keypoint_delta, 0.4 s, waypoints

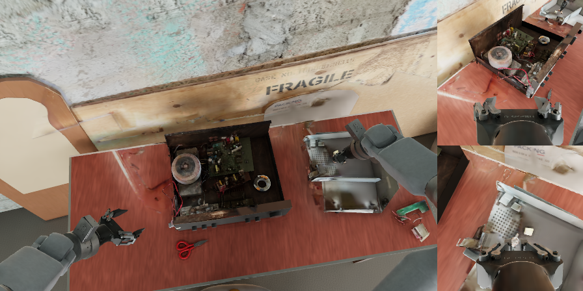R 403 1236 500, -14 96 22, 85 1 52, 16. L -276 1098 245, 44 77 46, 73 0 -69, 80. Camera 1331, -2 91 41, 100 2 0

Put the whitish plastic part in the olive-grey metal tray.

R500514499515501508488501492 L500500500504500497497500503
